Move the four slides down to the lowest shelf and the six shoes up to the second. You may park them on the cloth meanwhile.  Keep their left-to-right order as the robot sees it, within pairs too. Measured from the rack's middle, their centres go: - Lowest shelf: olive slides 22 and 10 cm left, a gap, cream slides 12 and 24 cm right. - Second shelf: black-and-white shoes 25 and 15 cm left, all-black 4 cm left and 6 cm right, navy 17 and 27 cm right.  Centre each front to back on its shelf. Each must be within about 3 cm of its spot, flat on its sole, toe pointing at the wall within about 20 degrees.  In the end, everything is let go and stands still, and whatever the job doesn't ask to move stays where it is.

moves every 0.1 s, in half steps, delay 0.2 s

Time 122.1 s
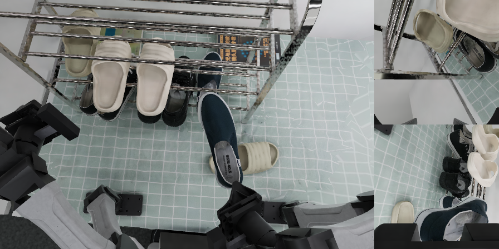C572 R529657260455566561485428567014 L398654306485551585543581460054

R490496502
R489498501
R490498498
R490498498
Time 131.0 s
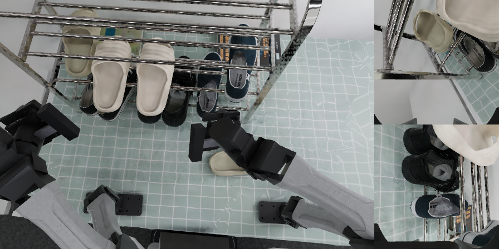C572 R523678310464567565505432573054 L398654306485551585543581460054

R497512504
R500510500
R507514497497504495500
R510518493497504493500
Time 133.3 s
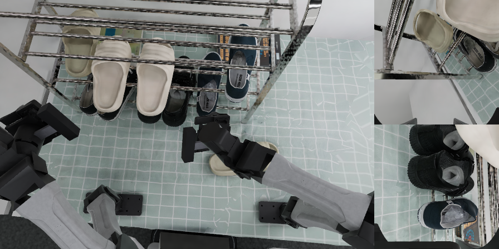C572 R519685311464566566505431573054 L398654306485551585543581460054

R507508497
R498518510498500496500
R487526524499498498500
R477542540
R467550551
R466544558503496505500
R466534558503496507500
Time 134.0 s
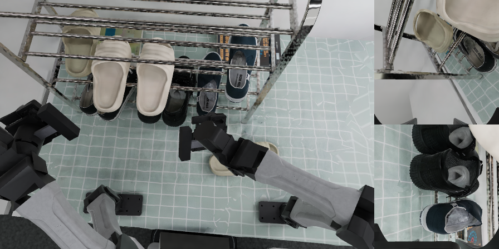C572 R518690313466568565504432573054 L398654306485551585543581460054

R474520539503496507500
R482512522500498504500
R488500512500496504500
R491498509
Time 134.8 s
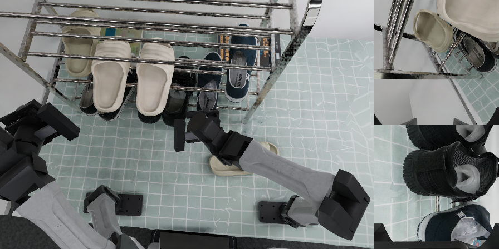C572 R515699320469569565504432574047 L398654306485551585543581460054

R491496509500496504487
R491500504497496504487
R493498503499496503493
R494500501496496502487
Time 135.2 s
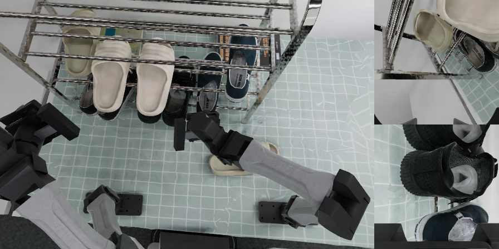C572 R515698321468568566505432573027 L398654306485551585543581460054

R494502501496496502493
R494500501496496502487
R492500502498496501488
R494500501498496501493
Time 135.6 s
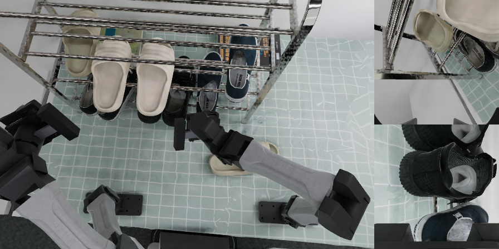C572 R515698321468568566505431573021 L398654306485551585543581460054

R493500503498496501489
R493500503498496501493
R492500502498496501493
R493500503499496503493
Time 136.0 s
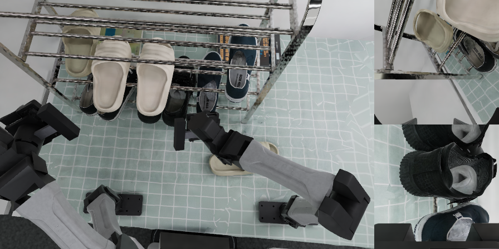C572 R515698321468568566505432573020 L398654306485551585543581460054

R495500503
R495500503
R495500503
R495500503
R493500503
R492500502
R494500501
R495494503
R495488503502498504490
R495482504
R495476504504500505490
R496470506506500504490
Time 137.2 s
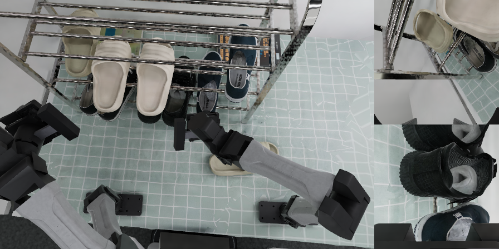C572 R515698321468568566505432573020 L398654306485551585543581460054

R496466502507502506490
R497462499507502506490
R497460495507504506490
R502458490507504506490
R505456487509506505490
R506454488509504505490
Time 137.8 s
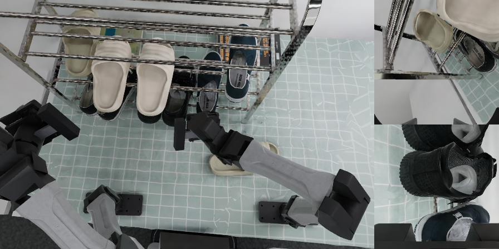C572 R515698321468568566506432573019 L398654306485551585543581460054

R506456484508504503490
R509460482508504503490
R510462480510504502490
R511464481510504502490
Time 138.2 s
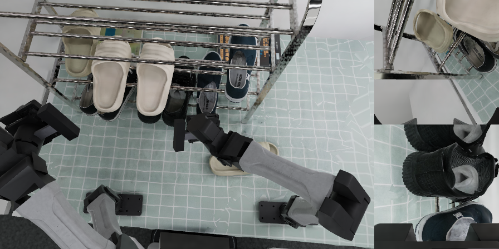C572 R515698319469569566506432573019 L398654306485551585543581460054

R512464479510504502490
R510464480510506502490
R511462481510506502490
R511462481510506502490
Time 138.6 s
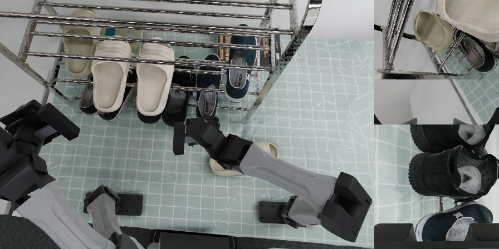C572 R514698317468569565505433574018 L398654306485551585543581460054

R513462481510506502490
R513462481510506502490
R513462481510506502490
R513462481511506504490
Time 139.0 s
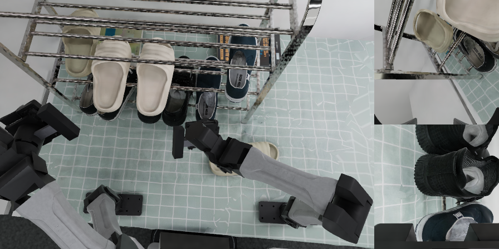C572 R514699314469569565505433574018 L398654306485551585543581460054

R514460482512506503490
R514460482512506503490
R512460483512506503490
R513460485512506503490
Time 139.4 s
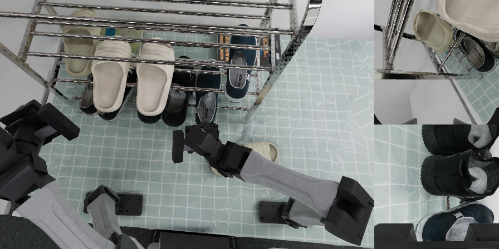C572 R514699311469570565505433574018 L398654306485551585543581460054

R513458485512506503490
R515458484512506503490
R514458487512508503490
R514458487512508503490
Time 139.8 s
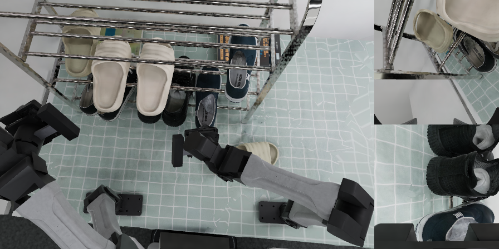C572 R514699308469570564504433574018 L398654306485551585543581460054

R514456487513508505490
R514456487513508505490
R514456487513506505490
R514456487515508504490
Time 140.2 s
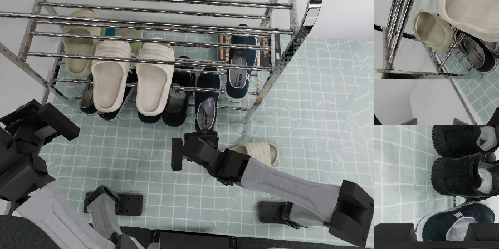C572 R514699305469570564504434575018 L398654306485551585543581460054

R515456489515508504490
R515456489515508504490
R514454491515508504490
R515454495516508506490
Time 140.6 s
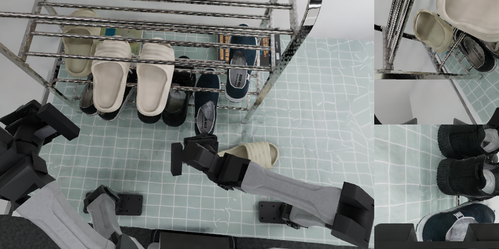C572 R513699302469571564504434575017 L398654306485551585543581460054

R509454500514506507490
R504454505514504507490
R503454507514504507490
R503454507514504507490
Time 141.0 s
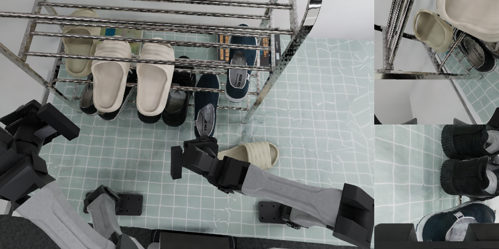C572 R513700300469571563503434575017 L398654306485551585543581460054

R503454507514504507490
R503454507514504507490
R503454507514504507490
R503454507514504507490
R505458511514506507490
R504470514511506504490
R503480512508504503490
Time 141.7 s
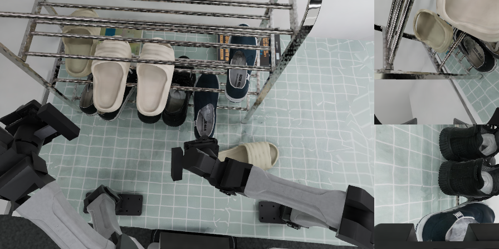C572 R513697300467569564504433574017 L398654306485551585543581460054

R501484511507504501490
R501484511507504501490
R501484511507504501490
R501484511507504501490
R501484511507504501490
R500484509505502502490
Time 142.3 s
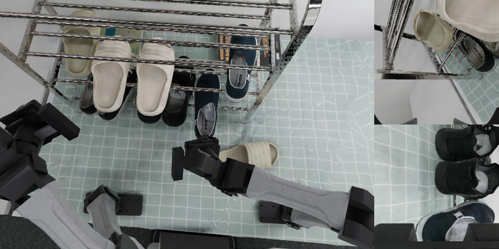C572 R514696300467568566505432573017 L398654306485551585543581460054

R499486507
R496488506
R495488504
R495488504
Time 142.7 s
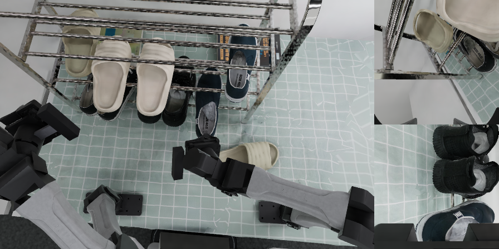C572 R514695300469567567505431572017 L398654306485551585543581460054

R496488506
R495488504
R495488504
R495488504
R496488506
R495488504
R506494488498502501490
R515498471496504500490
R521480437491502500490
R525462408489500501490
R532446381487492500490
R538432369484488499490
R540424364481478498490
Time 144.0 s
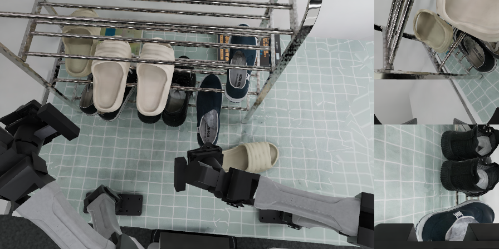C572 R516692290467569564503433574017 L398654306485551585543581460054

R542426363478470495490
R538422383485462492490
R532422399492454488490
R516414440509462491490
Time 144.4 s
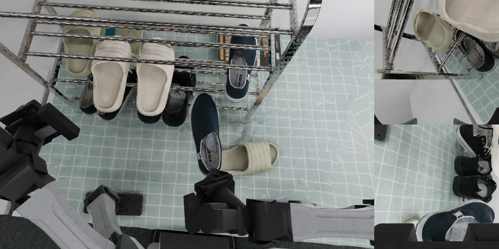C572 R518677268453571553493437578017 L398654306485551585543581460054

R501408475522468494490
R489424519526488494490
R481440549527504496490
R479476545518508491490
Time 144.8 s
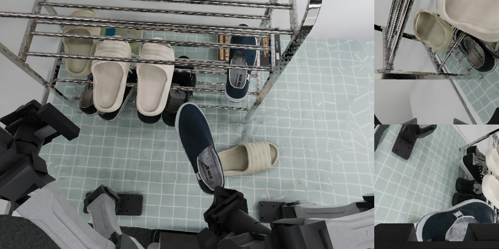C572 R518661257441568544479435573017 L398654306485551585543581460054

R480504534508510489490
R483516515504504489490
R485512505501500493490
R486510504
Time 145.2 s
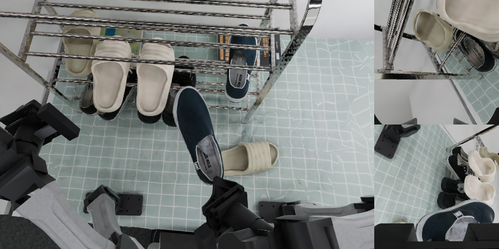C572 R516655262442564551482429569017 L398654306485551585543581460054

R486510504
R486510504
R486510504
R486510504
